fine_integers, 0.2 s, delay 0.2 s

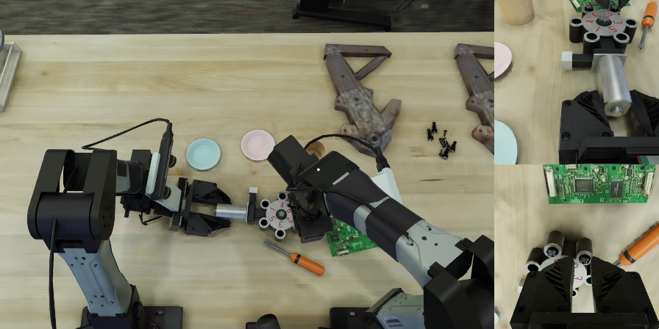R 200 -89 45, 1 2 -100, -98 -19 -1, 18. L 230 65 14, -8 -95 -30, -100 8 0, 29. Camera -14 7 893, 38 1 -93, 1 -100 -1
19964,-8950,4536,-24093,19864,10,1845,22954,6528,1424,13619,-14754,9965,2870

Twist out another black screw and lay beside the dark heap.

19750,-9126,3854,-24247,19996,148,0,22941,6531,1421,13617,-14757,9966,0
